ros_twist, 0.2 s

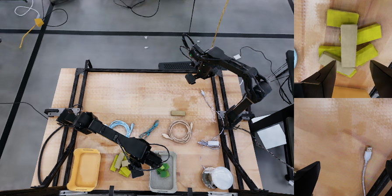R 227 -284 138, 1 0 -100, 44 -90 1, 80. L -217 84 104, -12 18 -98, -96 -29 7, 38. Camera -298 11 1043, 41 0 -91, 2 -100 1

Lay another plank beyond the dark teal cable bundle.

right_twist: {linear: {x: 0.000, y: 0.000, z: 0.000}, angular: {x: 0.00, y: 0.00, z: 0.00}}
right_gripper: {position: 0.080}
left_twist: {linear: {x: -0.004, y: 0.017, z: -0.064}, angular: {x: -0.10, y: 0.05, z: 0.03}}
left_gripper: {position: 0.038}
